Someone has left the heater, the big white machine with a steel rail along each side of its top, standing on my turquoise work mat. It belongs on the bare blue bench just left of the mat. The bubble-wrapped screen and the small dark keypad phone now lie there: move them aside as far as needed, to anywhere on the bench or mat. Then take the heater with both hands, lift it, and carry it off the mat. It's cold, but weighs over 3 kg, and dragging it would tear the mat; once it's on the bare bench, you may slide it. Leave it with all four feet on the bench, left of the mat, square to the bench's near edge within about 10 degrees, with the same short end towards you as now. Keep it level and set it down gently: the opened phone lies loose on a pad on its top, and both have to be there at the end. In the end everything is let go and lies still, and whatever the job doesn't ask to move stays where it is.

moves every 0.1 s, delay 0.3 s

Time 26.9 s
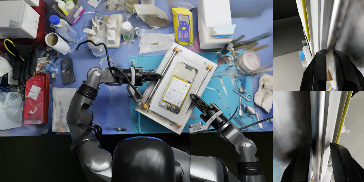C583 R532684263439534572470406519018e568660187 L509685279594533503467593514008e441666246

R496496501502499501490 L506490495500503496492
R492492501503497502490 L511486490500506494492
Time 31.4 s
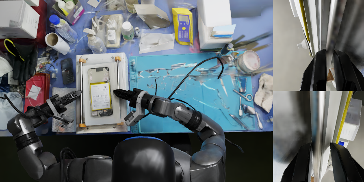C583 R467680266411535530464407503018e546679232 L439680267578535552462592495008e418653210

R483473492507494512490 L504472507512503489492
R485474491506494512490 L505473506512503489492
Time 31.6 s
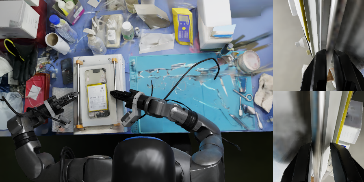C583 R464681266411536530464407503018e544680232 L436682266578535552462592494008e418651211

R485474491506494512490 L506474505511503489492
R485474491506494512490 L506474506512503489492
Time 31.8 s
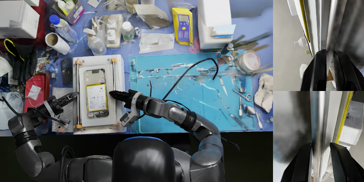C583 R464682266411535530463407502018e544680232 L436683266578535552462593495008e418651212

R485474492507494512490 L506473507512503489492
R485474492506494512490 L506474507512502489492e499494503
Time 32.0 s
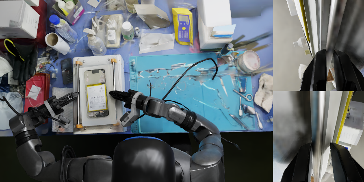C583 R463684266411536530463407502018e544680232 L435684266578535552463593494008e418652212

R484474491506494512490 L506474506511502489492e499493503
R485476491505494511490 L506476505510502490492
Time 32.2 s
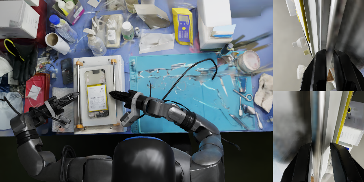C583 R463685266411536530463407502018e544680232 L435685266578535552463593495008e418652212

R486477491504495510490 L506477504509502491492
R487479491503495509490 L505480503507502492492
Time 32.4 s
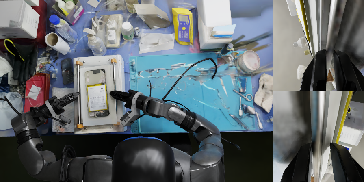C583 R463685266411535530463407501018e544680232 L435686266578534552463593496008e418653213

R488482491503495508490 L505482502506502493492
R491486492502496506490 L503486500504502494492
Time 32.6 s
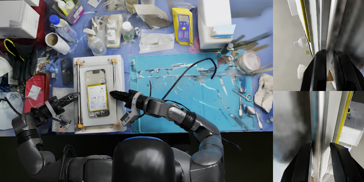C583 R463685266411535530464407500018e544680232 L435686266579532553464593496008e418652213

R492490493502496505490 L502488499503502495492
R493492493501497504490 L502490499502501496492
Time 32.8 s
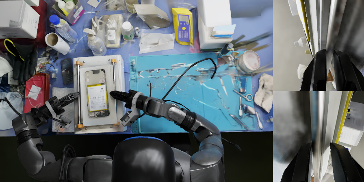C583 R463686266411534530464407500018e544680232 L435686266579532553464593497008e418652213

R494494494501497503490 L501491499501501497492
R495495495501498501490 L501493498
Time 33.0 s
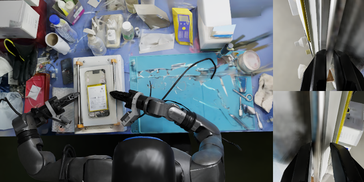C583 R463685266411534530465406500018e545680231 L435686266579532553465593497008e418652213

R496497496 L500494498500501498492
R497499496501498500490 L499496498
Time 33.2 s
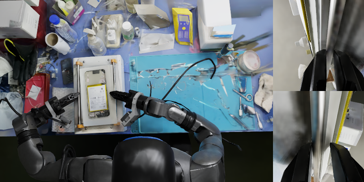C583 R463685266411533530465406500018e545680231 L435686266579531553465594497008e418652213

R498501497500499499490 L498497497499500499492
R499502497 L498497497e499492500
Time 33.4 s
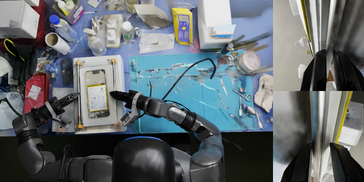C583 R463685266411533530465406500018e545680231 L435686266579531553465594497008e418652213

R498501497 L499497497
R498501497 L499497497
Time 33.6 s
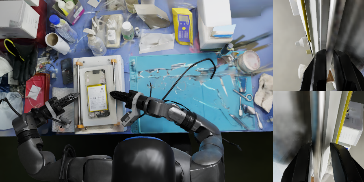C583 R463685266411533530465406500018e545680231 L435686266579531553465594497008e418652213

R498501497 L499497497
R498501497 L499497498
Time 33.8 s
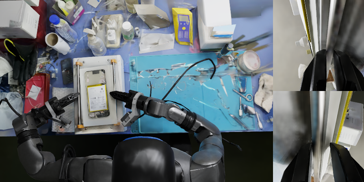C583 R463685266410533530465406500018e545680231 L435686266579531553466594497008e418652213

R498501497 L499497498
R498501497 L498497497
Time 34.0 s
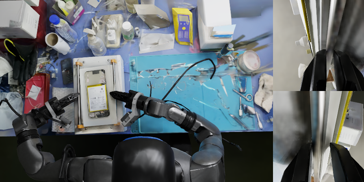C583 R463685266410533530466406500018e545680231 L435686266579530553466594497008e418651213

R499501497 L499497497
R499501497 L499497498
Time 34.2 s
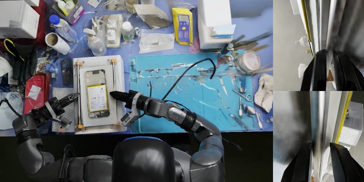C583 R463685266410533530466406500018e545680231 L435686266579530553466594497008e418651213

R500500499500499499514 L499497499500501500514
R501500500500500500505 L500497499500500500511
L499498499500500501507
R502501500 L496501499
R508499499 L491500495
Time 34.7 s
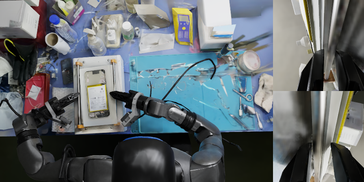C583 R463686266411533530465406500020e545680231 L436686266579529553467594497011e418651213

R513497497 L485499492
R519494495 L478498488498497503500
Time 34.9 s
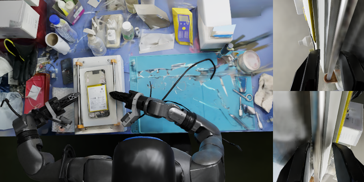C583 R463686266410533530465406500023e545680231 L436685266580527554469595498020e418651213

R521493494 L473497487498494504500
R521487492 L471493486499490505500
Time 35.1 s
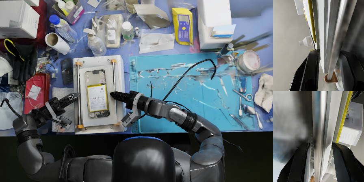C583 R465686265410533530465406500022e546680230 L436685265580527553469595499021e418651213

R519480491 L470498483496487509500
R515468488 L474486483497485508500
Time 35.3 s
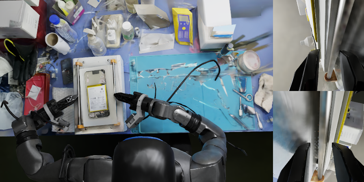C583 R468686264411534530464407501022e549680229 L434682263581523554473596499020e418650212

R513462486 L480473487499486508500
R507471491 L487477497502492508500
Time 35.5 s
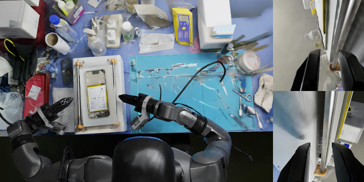C583 R472684262411535530464407501022e553679227 L430680260578522559475597497019e418647209

R504485497 L492487504503498508500
R501495501 L493505502497500508500
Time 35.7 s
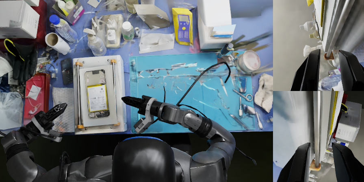C583 R475680260411535529464407500022e555678226 L426678256571526565474596490019e418642205

R501497501 L492513497494499508500
R501498501 L492515496493498508500
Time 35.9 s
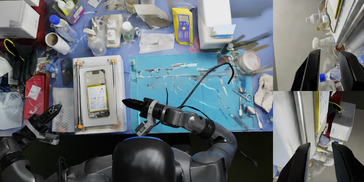C583 R476675258410533529465406500022e556678226 L425671256568522569474597495019e418639201

R500497501 L492515495493498507500
R500498501 L493513496494498506500
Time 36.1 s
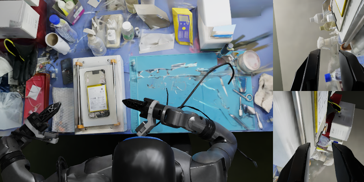C583 R476675258410533529465406500022e556678226 L425670257569521569474597497019e418639201

L495508497496499504500
L497505498498499502500
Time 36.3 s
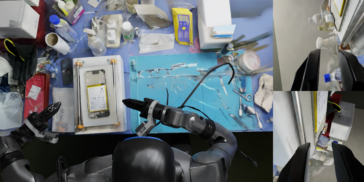C583 R476674258410533529465406500022e556678226 L425670257569522569473596496019e418639201

L499502499
hold
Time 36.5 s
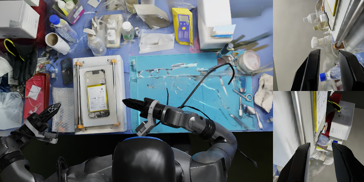C583 R476674258410533530465406500022e556678226 L424672256567526569470595493019e418639201

hold
hold
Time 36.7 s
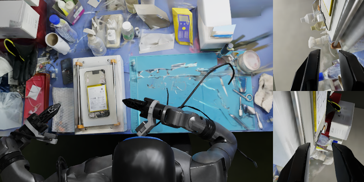C583 R476674258410533530465406500022e556678226 L423673256567529569468594491019e418639201

hold
hold
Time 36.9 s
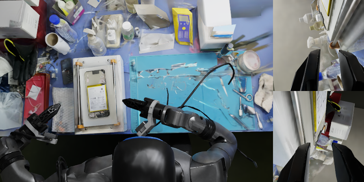C583 R476674258410533530465406500022e556678226 L423673256566530569468594491019e418639201

hold
hold
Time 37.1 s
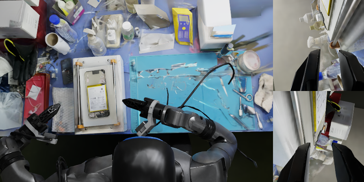C583 R476674258410533530466406500022e556678226 L423673256566529569468594491019e418639201

hold
hold
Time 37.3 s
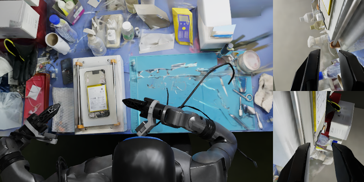C583 R476674258410533530466406500022e556678226 L423673256566529569468594491019e418639201

hold
hold
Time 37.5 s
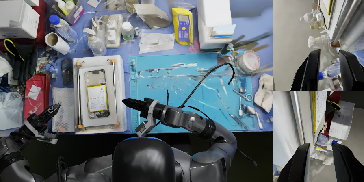C583 R476674258410533530466406500022e556678226 L423673256566529569468594491019e418639201

hold
hold
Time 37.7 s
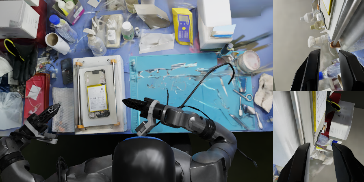C583 R476674258410533530466406500022e556678226 L423673256566529569468594491019e418639201

hold
hold
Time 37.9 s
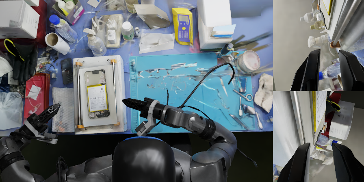C583 R476674258410533530466406500022e556678226 L423673256566529569468594491019e418639201

done
